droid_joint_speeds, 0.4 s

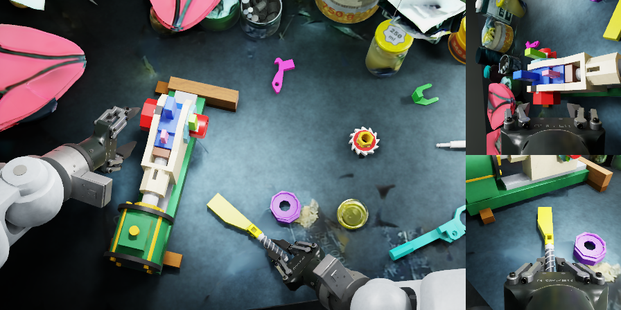R joints -45 29 -62 122 52 -8 39, 293 -89 21, 61 40 -69, 56 -83 1, 17. L joints -6 -28 71 -106 1 9 22, 534 105 159, 49 -53 -69, -64 32 -70, 66. Camera 91 33 1278, 30 -7 -95, -23 -97 0

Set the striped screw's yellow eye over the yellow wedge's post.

[-0.01, 0.02, -0.01, -0.04, -0.01, 0.02, -0.01, 1.00, 0.00, 0.00, 0.00, 0.00, 0.00, 0.00, 0.00, 0.35]
